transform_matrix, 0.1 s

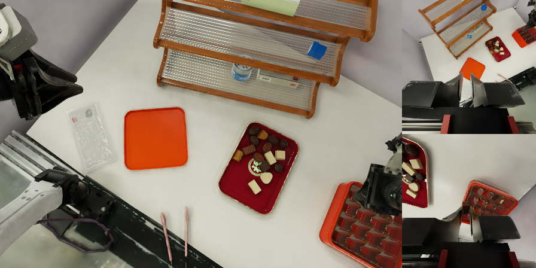R 385 -325 124, 29 16 -94, 40 -92 -3, 17. L 207 283 372, 80 -36 -48, -40 -92 1, 20. Camera 150 -1 762, 24 14 -96, 53 -85 1
right matrix: 0.870 0.396 0.294 0.385 0.365 -0.918 0.157 -0.325 0.332 -0.029 -0.943 0.124; gripper: 0.017
left matrix: 0.440 -0.402 0.803 0.207 -0.184 -0.916 -0.358 0.283 0.879 0.010 -0.477 0.372; gripper: 0.020

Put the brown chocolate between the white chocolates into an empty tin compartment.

right matrix: 0.928 0.096 0.360 0.412 0.086 -0.995 0.043 -0.378 0.362 -0.009 -0.932 0.122; gripper: 0.010
left matrix: 0.441 -0.403 0.802 0.207 -0.184 -0.915 -0.359 0.283 0.879 0.011 -0.477 0.372
